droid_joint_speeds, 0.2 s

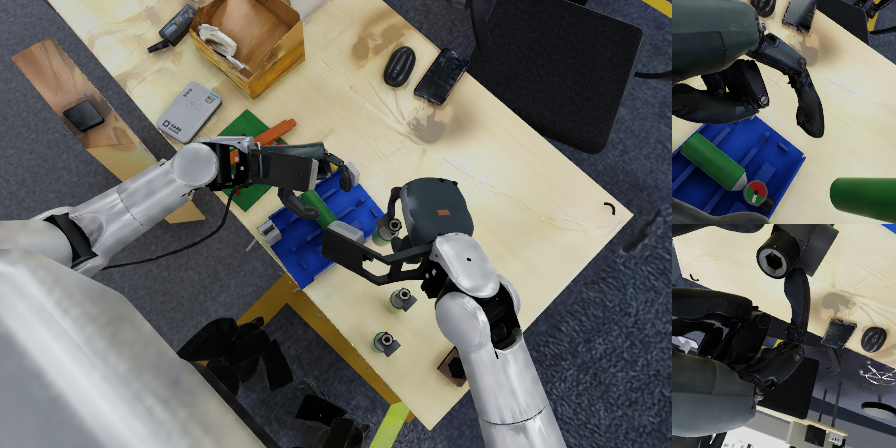R joints -52 -5 58 -91 18 41 23, 388 26 256, -2 21 -98, 63 76 15, 19, tips 23 112 126, 3 136 137, -23 94 76, -48 99 82, -69 120 74. L joints -7 17 -12 -98 -6 -30 7, 367 134 217, -10 -87 -49, -99 11 -1, 54, tips 19 -60 77, 11 -153 142, -18 -102 65, -33 -120 76, -54 -128 64. Camera 180 -41 901, 23 20 -95, 66 -75 0

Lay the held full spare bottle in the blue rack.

[0.03, 0.41, 0.00, 0.38, 0.14, -0.24, -0.24, 1.00, 0.000, 0.000, 0.000, 0.000, 0.000, 0.000, 0.000, 0.000, 0.000, 0.000, 0.000, 0.000, 0.000, 0.000, 0.000, 0.00, -0.01, -0.01, 0.02, -0.01, 0.00, -0.02, 0.55, 0.000, 0.000, 0.000, 0.000, 0.000, 0.000, 0.000, 0.000, 0.000, 0.000, 0.000, 0.000, 0.000, 0.000, 0.000]
